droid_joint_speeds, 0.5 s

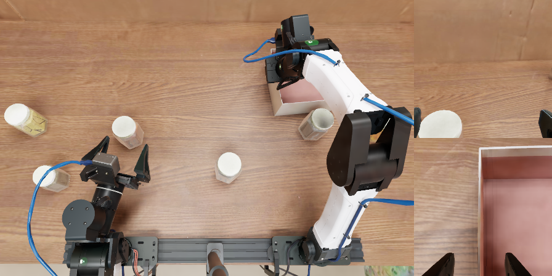R joints 8 122 97 -43 1 2, 498 -183 91, 38 4 -93, 10 -99 0, 40. L joints 1 1 1 -4 14 -2, 240 213 192, 97 -23 -6, -22 -97 6, 93. Camera 63 35 791, 31 -2 -95, 0 -100 2

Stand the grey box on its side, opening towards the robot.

[0.00, 0.01, 0.00, 0.00, -0.01, 0.00, 0.62, 0.00, 0.00, 0.00, 0.00, 0.00, 0.00, 0.00]
